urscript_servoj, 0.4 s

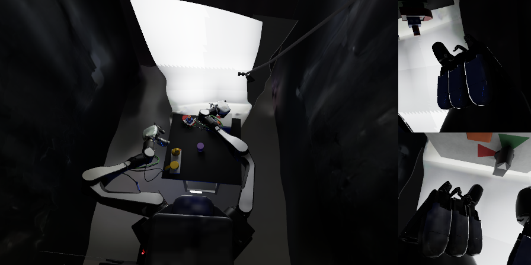R joints -3 -112 116 -69 -81 49, 646 -82 147, 69 34 -64, -44 90 0, 47, tips 39 108 69, 43 36 75, 23 74 5, 38 72 -9, 49 71 -26. L joints 27 -33 37 97 48 -83, 435 222 161, 41 -78 -48, 89 46 1, 57, tips 32 -114 77, 33 -31 79, 17 -76 7, 31 -76 -4, 42 -80 -24. Camera -171 -5 1272, 51 2 -86, 4 -100 0
servoj([-0.0560, -1.9486, 2.0253, -1.2128, -1.4153, 0.8540]) # right
rq_move(128) # right
set_thumb([0.039, 0.108, 0.069]) # right
set_index([0.043, 0.036, 0.075]) # right
set_middle([0.023, 0.074, 0.005]) # right
set_ring([0.038, 0.072, -0.009]) # right
set_little([0.049, 0.071, -0.026]) # right
servoj([0.4741, -0.5722, 0.6449, 1.7003, 0.8416, -1.4443]) # left
rq_move(101) # left
set_thumb([0.032, -0.114, 0.077]) # left
set_index([0.033, -0.031, 0.079]) # left
set_middle([0.017, -0.076, 0.007]) # left
set_ring([0.031, -0.076, -0.004]) # left
set_little([0.042, -0.080, -0.024]) # left

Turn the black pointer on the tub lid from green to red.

servoj([-0.0680, -1.9661, 2.0593, -1.2091, -1.4065, 0.8605]) # right
rq_move(138) # right
set_index([0.043, 0.035, 0.075]) # right
rq_move(84) # left
set_thumb([0.032, -0.113, 0.077]) # left
set_index([0.033, -0.032, 0.079]) # left
